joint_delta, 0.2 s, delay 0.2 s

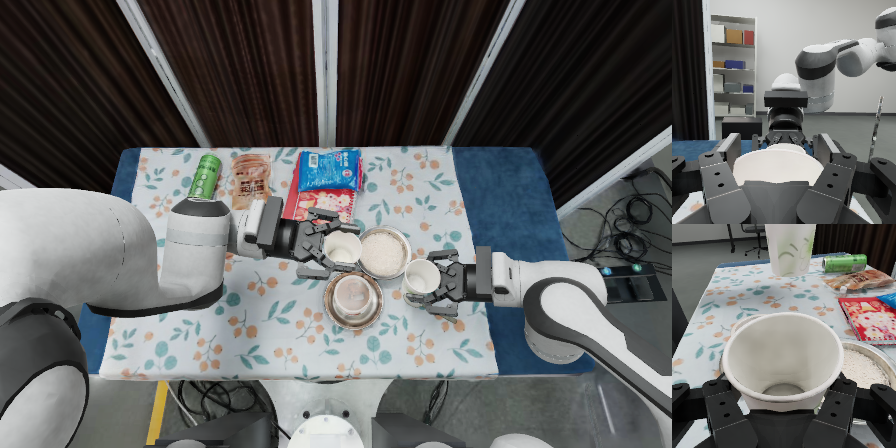R joints 67 -73 -112 -152 -20 139 -144, 380 -210 108, 12 91 -41, 99 -14 -4, 59. L joints 1 18 -10 -137 -90 93 107, 411 -72 226, -13 -99 0, -99 13 4, 64. Camera 185 -35 882, 39 -1 -92, 1 -100 2

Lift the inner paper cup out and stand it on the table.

R441510488471468461475499 L544470541437569459554500
